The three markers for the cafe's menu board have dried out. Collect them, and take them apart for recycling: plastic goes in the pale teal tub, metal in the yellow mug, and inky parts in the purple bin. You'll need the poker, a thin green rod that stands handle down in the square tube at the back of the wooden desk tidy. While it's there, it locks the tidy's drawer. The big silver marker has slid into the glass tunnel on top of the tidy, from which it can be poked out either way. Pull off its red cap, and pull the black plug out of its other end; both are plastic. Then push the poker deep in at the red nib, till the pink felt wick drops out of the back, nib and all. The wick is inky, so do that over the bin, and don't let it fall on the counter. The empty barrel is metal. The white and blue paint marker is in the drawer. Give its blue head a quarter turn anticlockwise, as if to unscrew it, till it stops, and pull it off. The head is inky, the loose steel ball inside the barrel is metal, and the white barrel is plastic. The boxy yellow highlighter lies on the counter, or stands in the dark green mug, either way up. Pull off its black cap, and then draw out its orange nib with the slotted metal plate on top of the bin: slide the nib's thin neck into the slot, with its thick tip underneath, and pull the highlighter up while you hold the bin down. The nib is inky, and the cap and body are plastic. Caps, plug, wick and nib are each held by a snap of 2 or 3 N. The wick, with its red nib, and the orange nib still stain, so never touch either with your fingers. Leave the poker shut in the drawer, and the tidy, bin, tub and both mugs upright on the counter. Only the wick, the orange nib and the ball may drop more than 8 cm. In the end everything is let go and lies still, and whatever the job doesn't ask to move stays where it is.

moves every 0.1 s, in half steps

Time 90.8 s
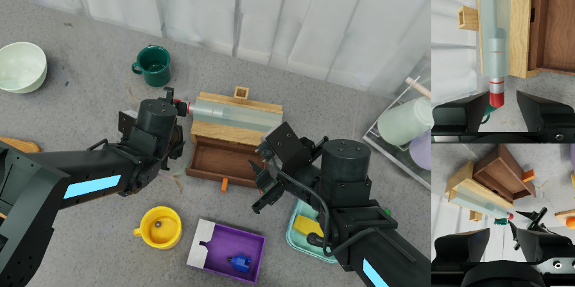C567 R520656309447558562424502435043 L483677339522568570486573434043

L504490511508502500500
L504490509506502501500
L504490509
L504492507
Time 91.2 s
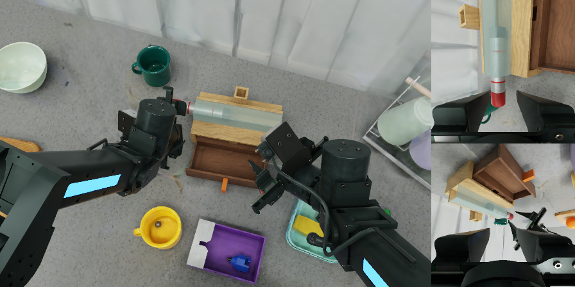C567 R520656309447558562424502435043 L483677340522567571486574434043

L504492507
L503492505
L501494504
L500496502
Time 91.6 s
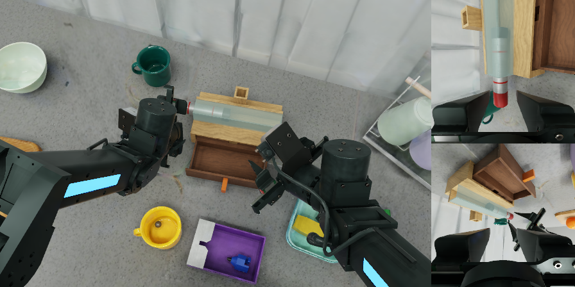C567 R520656309447558562424502435043 L483676340522566572485575436043

hold
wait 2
L504504507
L505508515
L509520525
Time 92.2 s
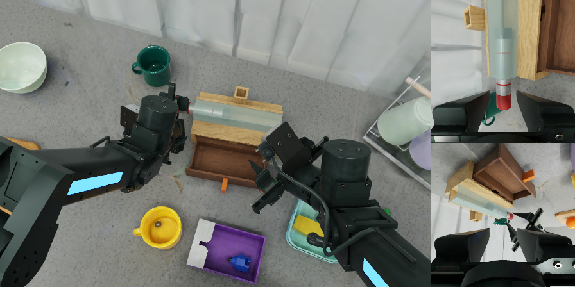C567 R520656309447558562424502435043 L484676343522565573486576437043

L508530529
L505530525
L504526518
L500516508
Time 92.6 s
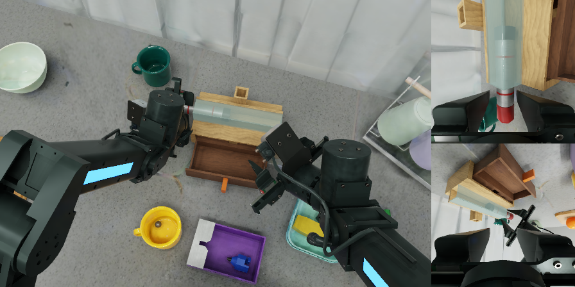C567 R520656309447558562424502435043 L486680348522565573485576437043

L498512500
L497508496498500500460
L499508496498500500460
L500506498498500498470
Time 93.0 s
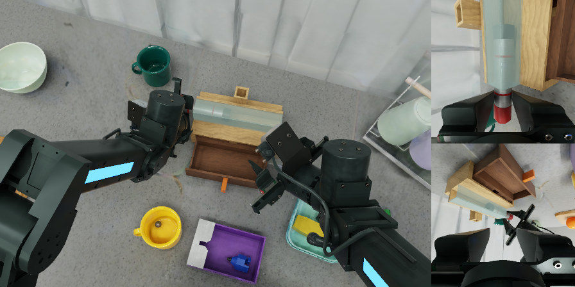C567 R520656309447558562424502435043 L486681348522565573485576437028

L498504498498500498473
L500504498498500500473
L500504498498500500473
L498504498
L498504498
R500500500496500503500 L492502500
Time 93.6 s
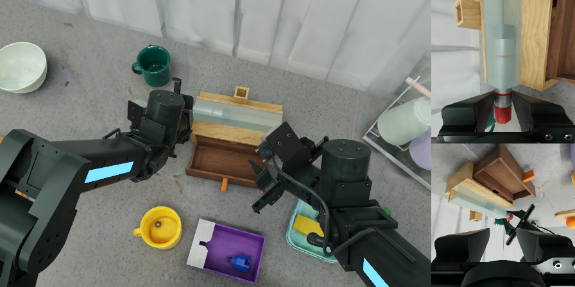C567 R520656309447558562424502435043 L486681348522565572486576436028

R500500498493500504500 L482502502
R501504494480502510500 L455500507
R500508488469502517500 L427500513
R499508484461504520500 L408500517
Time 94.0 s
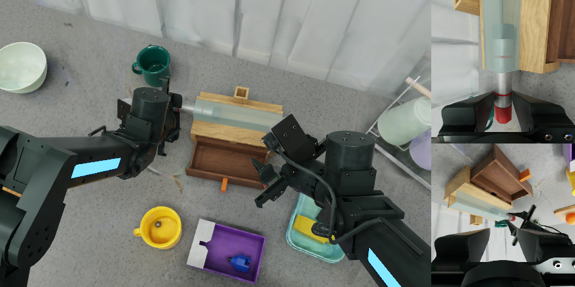C567 R521656309445561557423490437043 L478681349524566572486575435028

R498508482459504521500 L408498517
R497508484471502516500 L443494510
R499508484469502517500 L449488509
R499508484463502520500 L445482511502506502490
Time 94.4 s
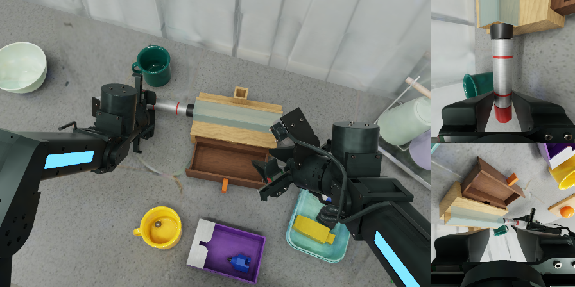C567 R522657308440566546423470443043 L465683351522567571486574434028

R498506482458504523500 L452474506506514499490
R498508478456504523500 L466464503509520496490
R498506478456504523500 L510456490516534490490
R500506480456504523500 L539454480518544486490
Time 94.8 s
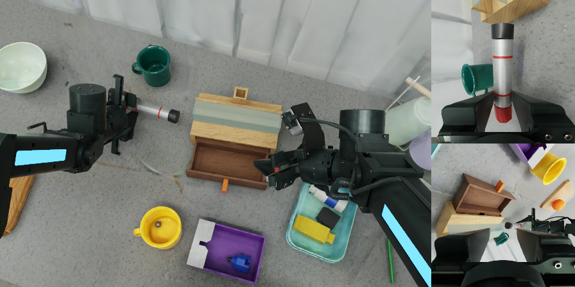C567 R522658306433567532427447457043 L459681348532566568480575437028

R499506478456504523500 L555456468520546486490
R498504478456504523500 L560456463520546486490
R498502478458504523500 L563454460520546488490
R498502478458504523500 L567454458520546488490
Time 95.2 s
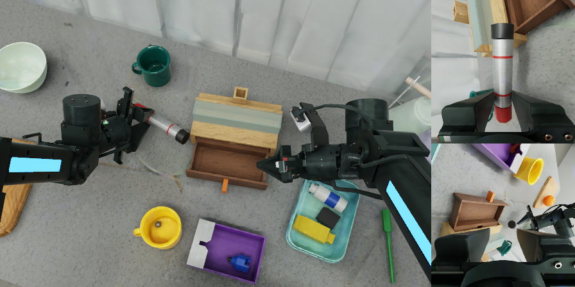C567 R523658304425564518434430475043 L468679339554560560471580447028

R496502482471502516500 L550460473518532490490
R496500482471502516500 L551462471516530490490
R495498487469504517500 L556462464516532490490
R497498484471504516500 L552462467514532491490
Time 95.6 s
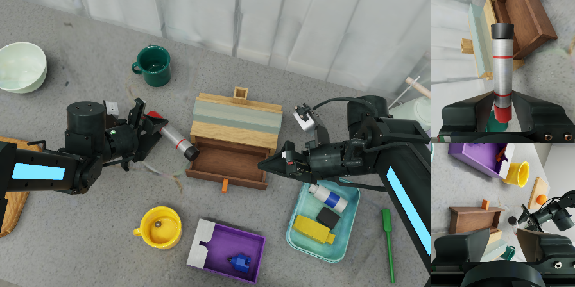C567 R523659302420560509440421490043 L476676332566555551466583456028

R499500484476502513500 L559460461516534489490
R498498488480502512500 L563462457516534489490
R498498490482502512500 L559464459514532489490
R496498491487500509500 L563462457516532489490
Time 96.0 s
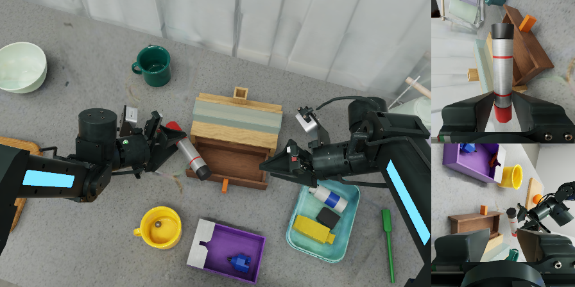C567 R523659301417556505444417499043 L486674323577550540463586465028

R496496491491500506500 L562460455516534489490
R496496493495500505500 L560462455516532489490
R497498495 L562462453514534489490
R497498495 L563464450514534489490
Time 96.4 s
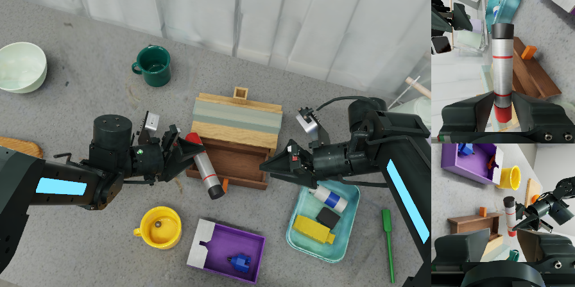C567 R523659301417555504445417500043 L496672314585545528461589476028

R497498495 L559464451514534489490
R497498495 L561464449512534489490
R497500496 L561464447512534489490
L559464451512534489490
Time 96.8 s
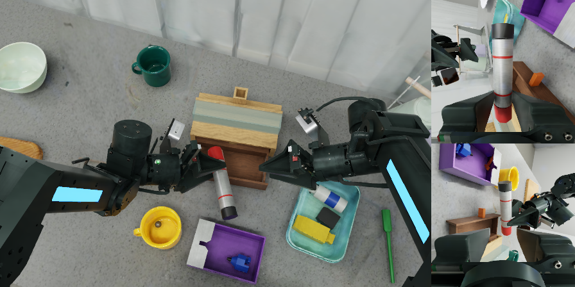C567 R523659301416554504446416501043 L506670305590541513461591486028

L554464454512532487490
L547466460510530488490
L541470463510526490490
L536474468508524490490
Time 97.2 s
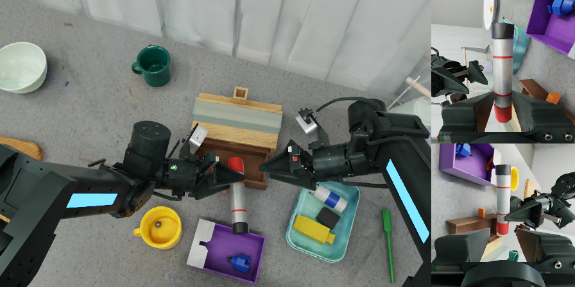C567 R523659300416554503446416501043 L514667298593537501463593496028

L524478477507518493490
L519480482507516493490
L517482482505514493490
L521480481505514493490
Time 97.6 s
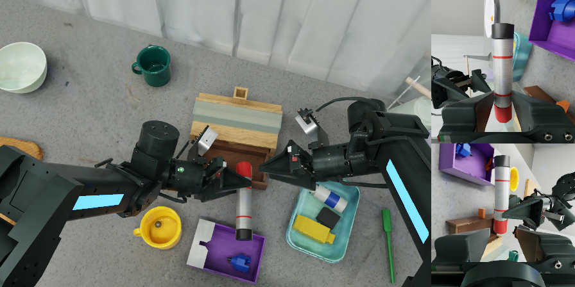C567 R523659300416554503446416501043 L516666295593536495464593499028

L518480480505514493490
L517482482505512493490
L515480483504512491490
L514480487504512491490
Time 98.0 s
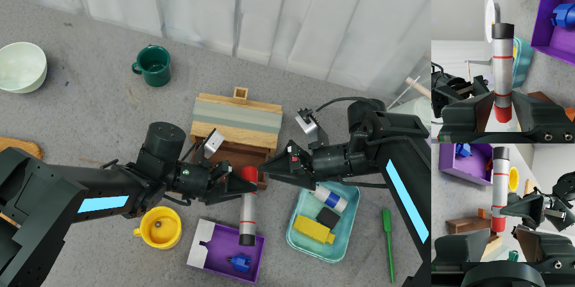C567 R523659300416554503446416501043 L519666293593536491464593501028

L512482489505510493490
L509484492503508493490
L507484493503506493490
L505482495503506493490
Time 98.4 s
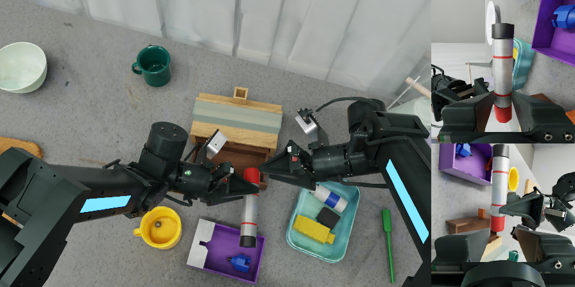C567 R523659300416554503446416501043 L519666292593535490465594502028

L505482495503506493490
L505482495503506493490
L505482495503506493490
L505486497503504495490
L504488501504502497490
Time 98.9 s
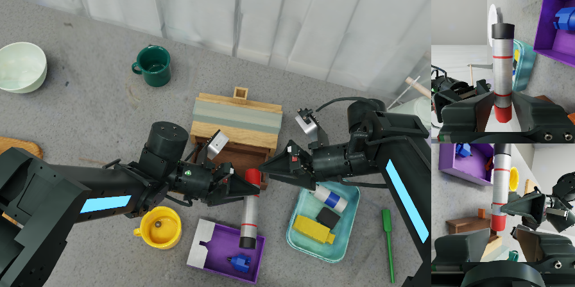C567 R523659300416554503446416501043 L520665291593534488466594503028

L502490502
L500492502
hold
hold
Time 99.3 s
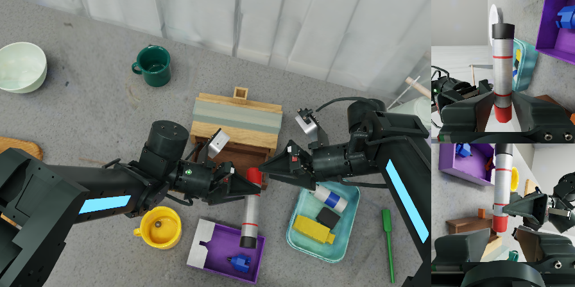C567 R523659300416554503446416501043 L520664292594533488467594504028

hold
R494506499498504500500
R488514500496508501500
R476518505498510500500
R468516511500510502500
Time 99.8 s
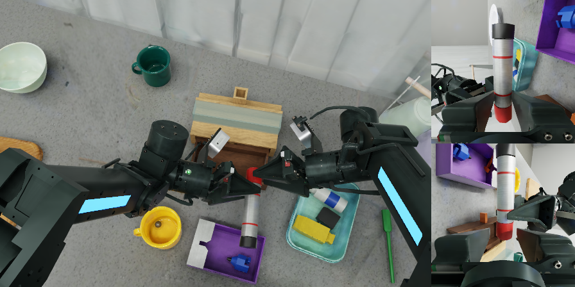C567 R519663299416554504447416506043 L520664292594533488467594504028

R471510510502508502500
R480504510
R494496511504502499460
R500494508502502500460
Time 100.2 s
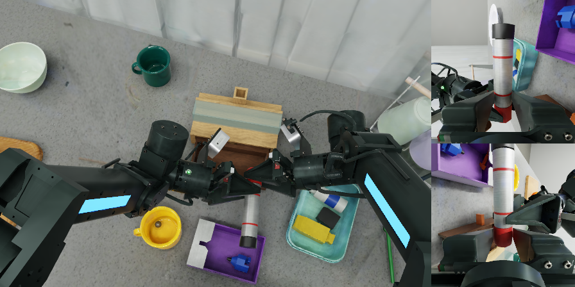C567 R515664300415552506448415507029 L520664292594533488467594504028

R503496505502502498470
R505498505501502496472
R505498505501502496472
R505498505501502496472
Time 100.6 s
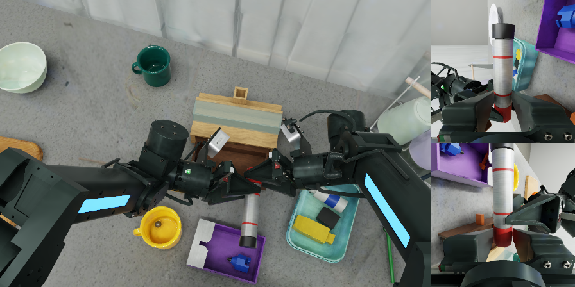C567 R515664300415552506448415508029 L520664292594533488467594504028

R505498505
R505498505
R506498507504500499490 L501502494498502498490
R506498509506500499490 L500502490
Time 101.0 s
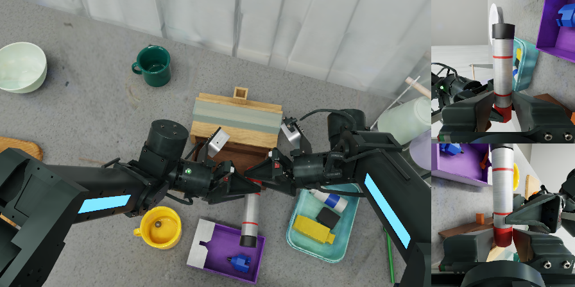C567 R516664300415553507448415507029 L520663292594533489467594505028

R505496515510500498490 L502504479494506499490
R508494521514502497490 L502506469487510499490
R510494527516502497490 L501508463485512499490
R510490527516502499490 L500508461484512499490
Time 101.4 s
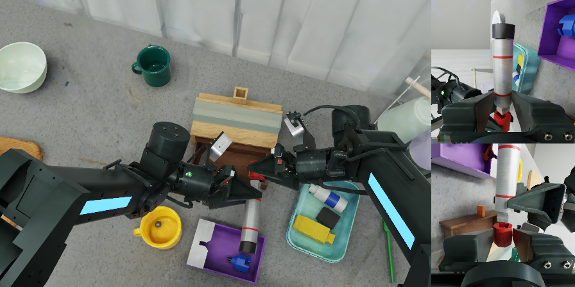C567 R518664304417554511446416502029 L520663288593531483469595502028

R503494516508500500490 L499510474490506500490
R498496511 L496510482494504501490
R495498507 L498508488496500501490
R494504501496498503490 L496506493498498502490
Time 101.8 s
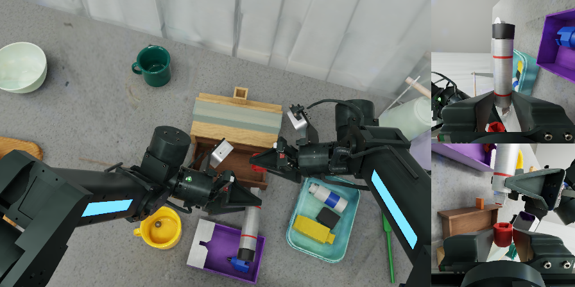C567 R518662306417554514445416500029 L520664285593530480469595500028

R493510497491498504490 L497504496502496502490
R493510497489498504490 L498500502507492503490
R491508498489498504490 L497500505509490502490
R490506500489496504490 L496500503507490503490
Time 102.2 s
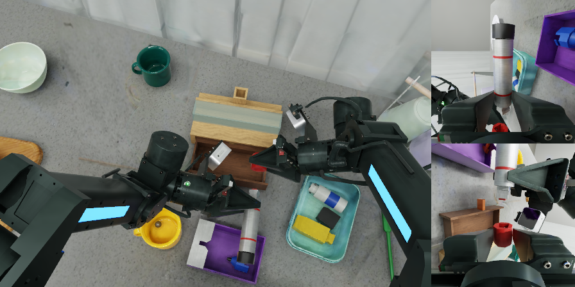C567 R518663307417554511446416504029 L519664285593532484468595503028

R496504499490498502490 L498502509505492503490
R503502493494498499490 L499502515503496504490
R534496495496502489490 L501504543503496504490
R561490498498506480490 L500506567503496505490
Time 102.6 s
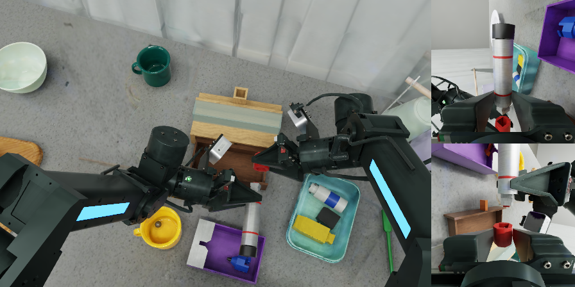C567 R521664307419559509442419507029 L520662290594532487468595506028

R555488499498506482490 L495512556501496506490
R557486499500506480490 L494516548499498506490
R560490494499506474490 L496518552499500506490
R560492494499506474490 L496514552
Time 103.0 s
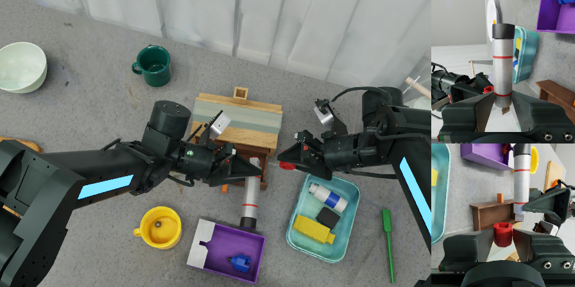C567 R533661307430570513431429511029 L520663301593535489466594508028

R565494491500508469490 L495514534499498504490
R571500485499508464490 L495514515
R564506483498510460490 L498512502
R557514480498512460490 L498512500
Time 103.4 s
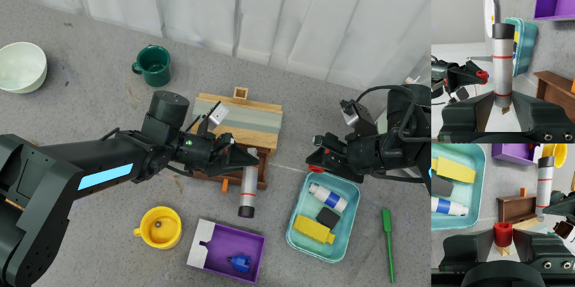C567 R547661305450585517417447516029 L519663305593536490465593508028

R542526475498512460490 L498512500
R533530473500514459490 L498512500
R516538468501514457490 L498510498
R507544466501514457490 L498510498
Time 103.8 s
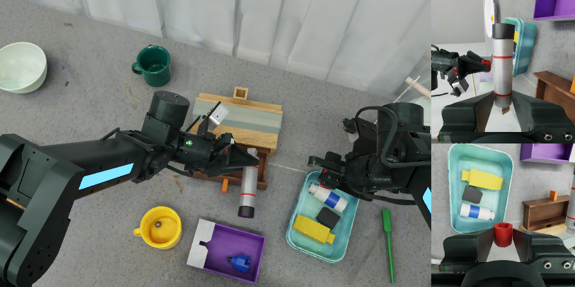C567 R552667298476595518407472523029 L519663305593536489465593508028

R502550461500512461490 L498508498
R503554456501512465490 L498506500
R503540467503510475490
R506536480503508483490
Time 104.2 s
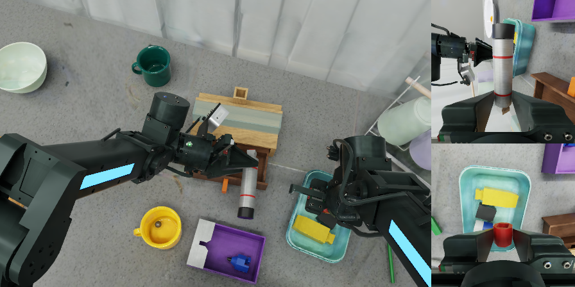C567 R553677289496598518404491528029 L519664305593536489464593507028

R508534490504506489490
R508538488502504491490
R503536487501502494490
R500524492
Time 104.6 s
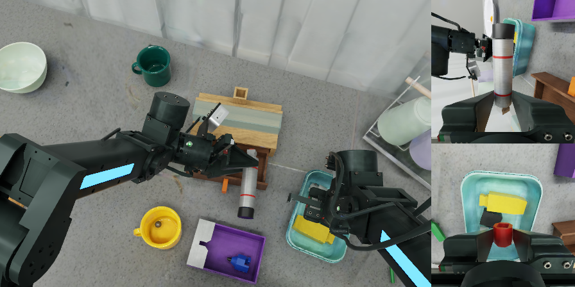C567 R554682287501598520405495530029 L519664305593536489464593507028

R499520496
R498520498
R497524496
R497522496
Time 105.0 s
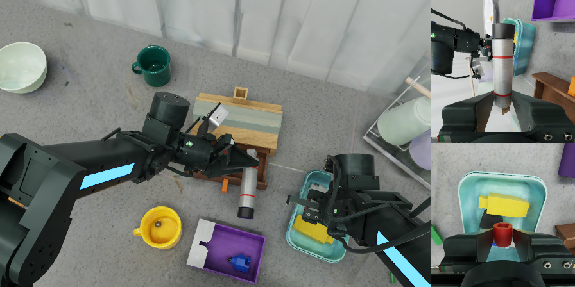C567 R554685287502598521405496530029 L519664305593536489464593507028

R497520496
R497520496
R497516496
R497512496
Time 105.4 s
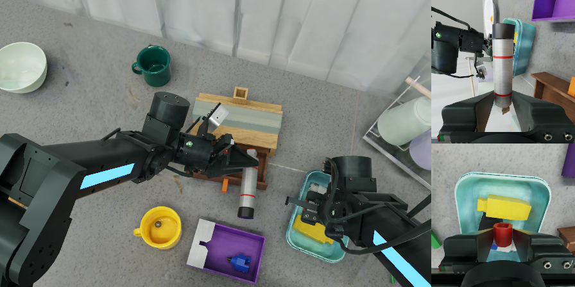C567 R554687287502598521405496530029 L519664305593536489464593507028

R497508496
R497506496
R497506496
R497506496
R497504496
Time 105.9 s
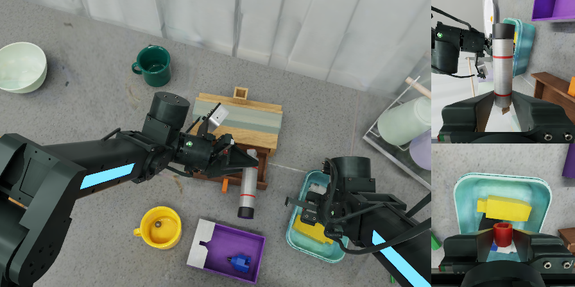C567 R554688287502598520405496530029 L519664305593536489464593507028

hold
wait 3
R500502500500500498514
R500502500500500498514
R500500500500500500512
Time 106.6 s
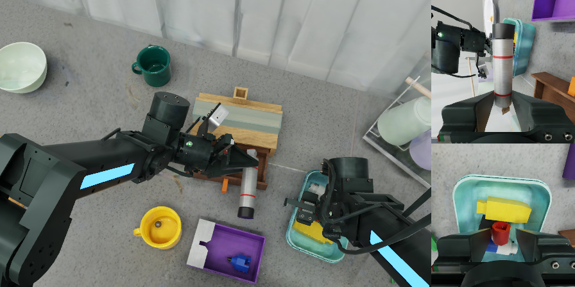C567 R554688287503598520405496530041 L519664305593536489464593507028

hold
hold
hold
hold
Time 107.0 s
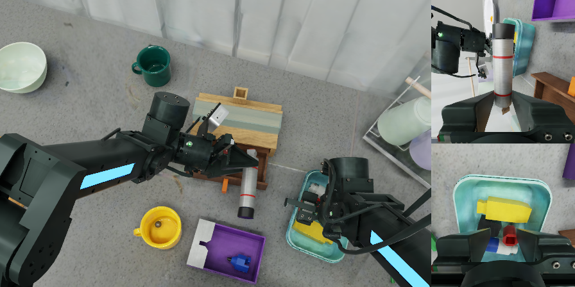C567 R554688287503598520405496530041 L519664305593536489464593507028

R500494500
R500488498
R499462494502498502506 L489488506506500499490
R500440490505496503506 L478474513509500496490
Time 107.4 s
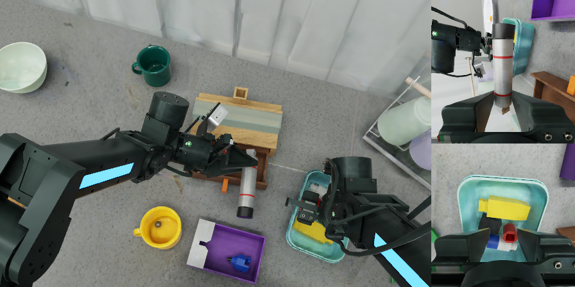C567 R554684286502598521405496530045 L518664305593536490464593508028

R502438489514486507500 L482454524520498490490
R501450487518478510500 L495438527529496482490
R500464490523476512500 L534454517532496479490
R499468496525474513500 L565472507527498482490
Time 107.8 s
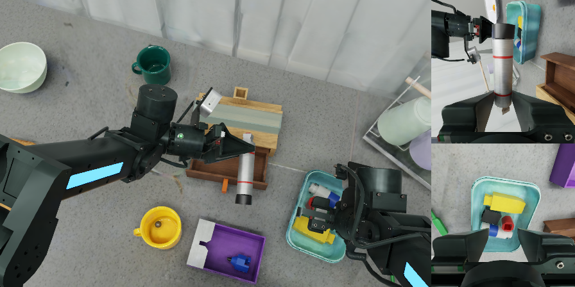C567 R555676284493595531403487519047 L520657310596529497473594523028

R498474500523478512500 L572488502521498485490
R498476500522480510500 L571502500514496491490
R498476500522480510500 L570506504513494491490
R500474500522478510500 L574508503513492491490
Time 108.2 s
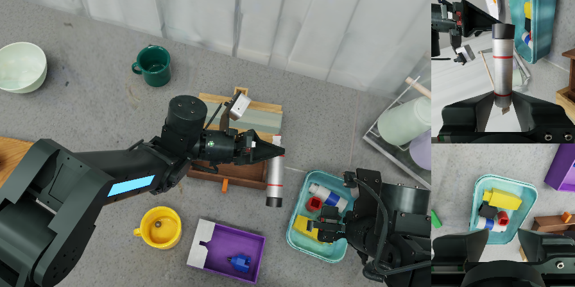C567 R556672282483589541403479507047 L533658309597523500478592532028

R498480502516484507500 L553504499509494494490
R496482501516486507500 L553506499509494494490
R496484499514486507500 L556506503509494494490
R496482501513486505500 L559512500509494494490
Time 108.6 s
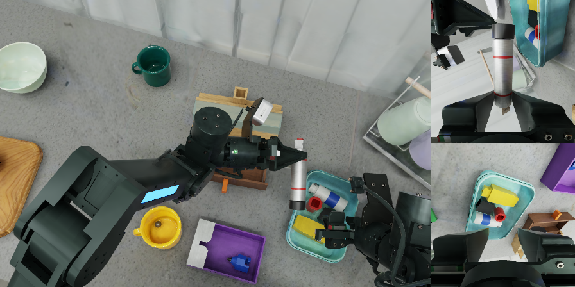C567 R556670282476585547403474498047 L544661308598520502480591536028

R496482503513488503500 L552508495505496495490
R494486501511490504500 L531502502505496495490
R496492503507494503500 L524500507504496497490
R496492503505494503500 L524500505504496497490
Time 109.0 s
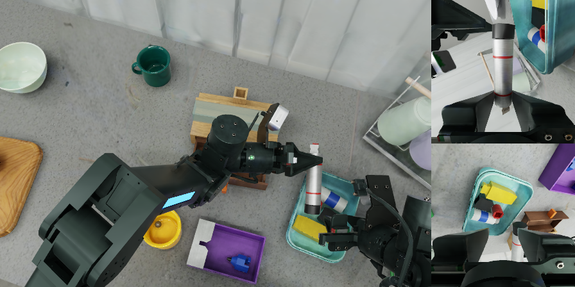C567 R556668282473583549404473493047 L550662307598518503482591539028

R496494503504496501500 L525504503504496497490
R496494503 L522504498
R496494503 L518502500
R496494503 L517498505504494497490
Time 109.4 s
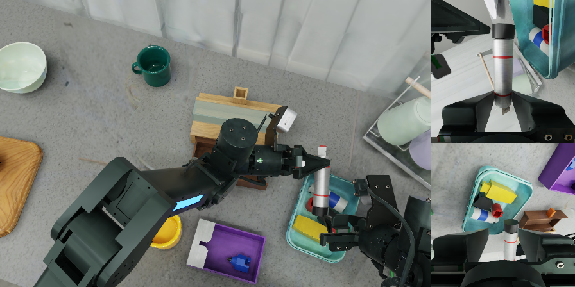C567 R556668282472582550404473492047 L554663307598518503483590540028

R496496501502496502500 L517500505504494497490
L513500503
L509498502
L507496505
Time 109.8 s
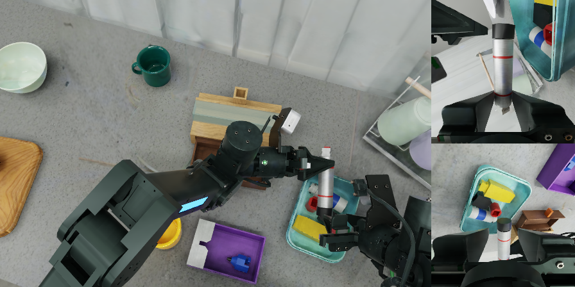C567 R555668282471582550404472490047 L556664306598517504483590540028

L505496505
L505496505
L503496504
L503496504
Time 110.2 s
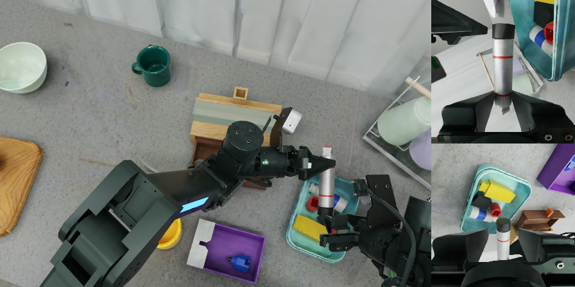C567 R555667282471582550404472490047 L556664306598517504483590540028

L503496504
L501496504
L500496502
hold
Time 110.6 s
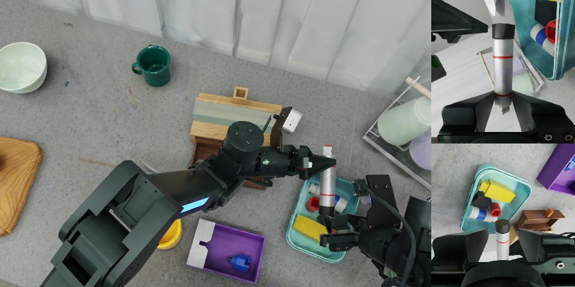C567 R555667282471582550404472490047 L556664307598517505483590540028

hold
hold
R497506505
R494514511502500502500
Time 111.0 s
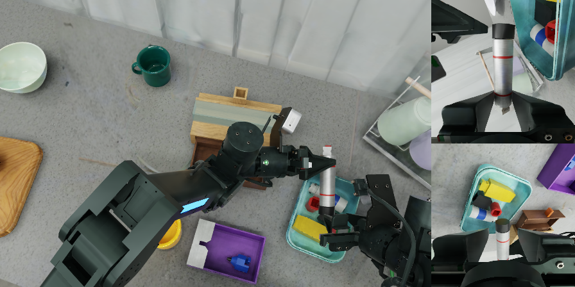C567 R555668282471581551404472490047 L556664307598517506483590540028

R490528520
R485536526
R486532523
R490524520
